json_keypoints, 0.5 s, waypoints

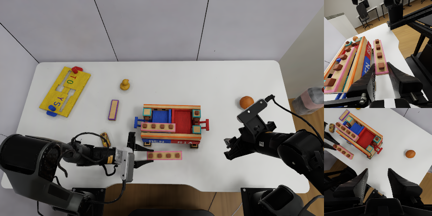R 183 -191 235, 37 27 -89, 54 -84 -3, 55. L 153 80 99, 7 -89 -44, -97 4 -25, 31. Camera 12 8 854, 40 3 -92, 0 -100 -4
{"right": {"points": [138.4, -223.8, 342.0, 162.7, -160.0, 236.5, 203.1, -222.9, 234.2]}, "left": {"points": [144.6, 187.6, 152.3, 128.3, 81.5, 92.9, 178.1, 79.2, 105.6]}}

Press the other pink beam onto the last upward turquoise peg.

{"right": {"points": [127.6, -215.0, 337.0, 138.8, -156.8, 226.4, 196.6, -201.3, 233.1]}, "left": {"points": [169.4, 146.3, 227.9, 174.0, 34.2, 184.2, 191.5, 32.9, 193.8]}}
